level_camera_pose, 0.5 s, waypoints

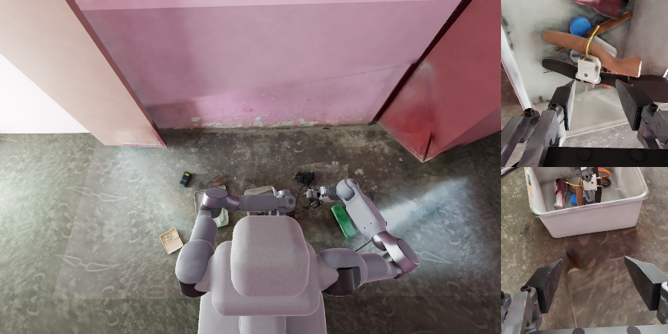R 268 1360 409, -56 83 4, 0 -5 100, 67. L 57 1441 412, -30 93 22, -94 -26 -20, 44. Camera 1550, -2 91 42, 100 2 0
R567840352444583504500495600067 L514860353470593522406474480044

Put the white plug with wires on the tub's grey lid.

R567840352444583505500495600068 L517862354466590527406468487043
